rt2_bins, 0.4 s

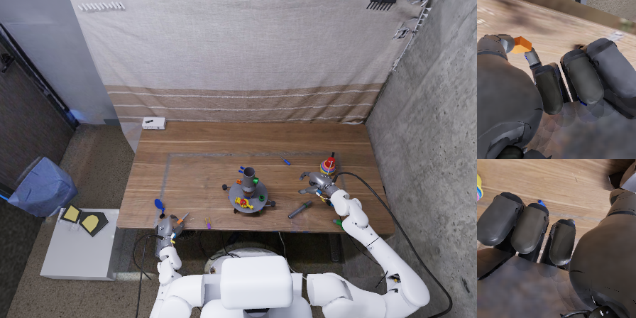R 491 -257 209, 8 45 -89, -96 28 5, 58, tips -56 -131 234, -56 -199 235, -22 -142 136, 2 -144 130, 17 -149 127. L 382 361 40, 37 -27 -89, 60 80 0, 13, tips -68 159 211, -68 182 214, -40 150 120, -16 154 117, 1 158 112. Camera -108 40 1402, 54 1 -84, -1 -100 -2

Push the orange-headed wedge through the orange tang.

0 128 128 128 128 128 128 94 128 128 128 128 128 128 128 128 128 128 128 128 128 128 128 128 128 128 128 128 128 255 128 128 128 128 128 128 128 128 128 128 128 128 128 128 128
